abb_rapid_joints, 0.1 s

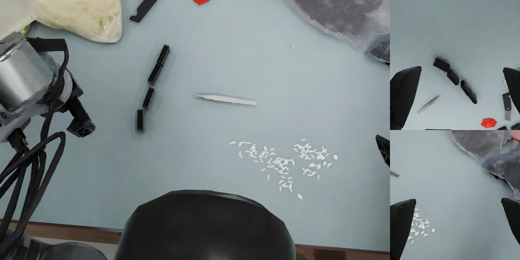R joints -9 -46 -47 -40 7 79 77, 243 -267 167, 72 34 -60, 42 -91 -1, 82. L joints -153 77 -136 -15 100 -72 39, 226 220 147, 0 -1 -100, 75 66 -1, 80. Camera 112 23 687, 18 2 -98, 12 -99 0
T_ROB_R: MoveAbsJ [-9.3,-46.2,-47.0,-39.9,6.9,79.0,76.5], vmax, fine, tool0;
T_ROB_R: g_MoveTo 81.8;
T_ROB_L: MoveAbsJ [-153.5,77.2,-136.2,-15.1,99.8,-71.6,38.7], vmax, fine, tool0;
T_ROB_L: g_MoveTo 80.4;

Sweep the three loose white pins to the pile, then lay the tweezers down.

T_ROB_L: MoveAbsJ [-154.6,78.5,-137.1,-15.8,101.2,-72.1,39.9], vmax, fine, tool0;
T_ROB_L: g_MoveTo 81.8;
